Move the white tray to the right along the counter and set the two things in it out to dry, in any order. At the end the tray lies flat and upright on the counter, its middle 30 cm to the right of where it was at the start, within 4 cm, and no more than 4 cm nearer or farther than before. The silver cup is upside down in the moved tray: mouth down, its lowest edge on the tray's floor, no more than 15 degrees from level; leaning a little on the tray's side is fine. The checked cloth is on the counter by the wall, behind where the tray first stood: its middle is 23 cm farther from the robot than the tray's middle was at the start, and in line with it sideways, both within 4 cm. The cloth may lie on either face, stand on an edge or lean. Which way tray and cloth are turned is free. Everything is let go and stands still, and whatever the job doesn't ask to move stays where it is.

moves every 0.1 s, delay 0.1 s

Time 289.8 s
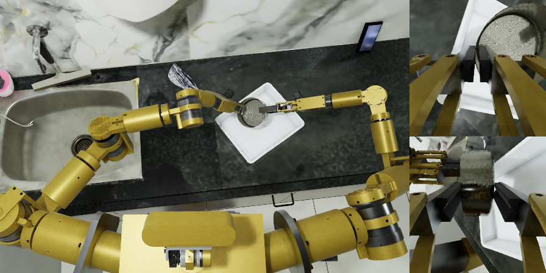C572 R553790375414550507550582527043e655763308 L534797383551582526575473440005e423728334

R500500500500500500460
hold
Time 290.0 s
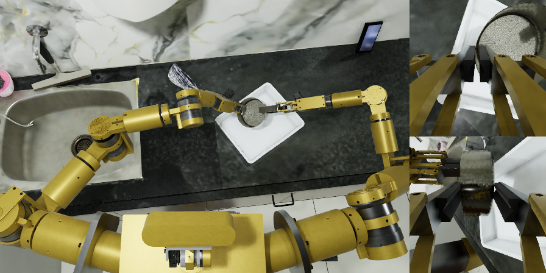C572 R553790375414550507550582527043e655763308 L534797383551582526575473440005e423728334

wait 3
L500500500500500500526
L500500500500500500526
L500500500501500501520
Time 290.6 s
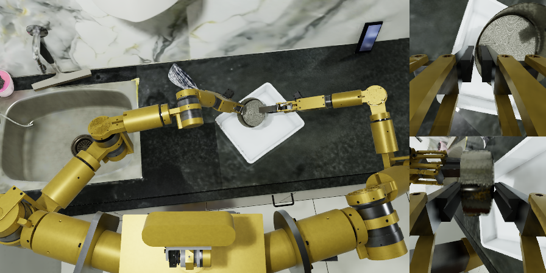C572 R553790375414550507550582527043e655763308 L534797383551582526575473440026e423728334

hold
hold
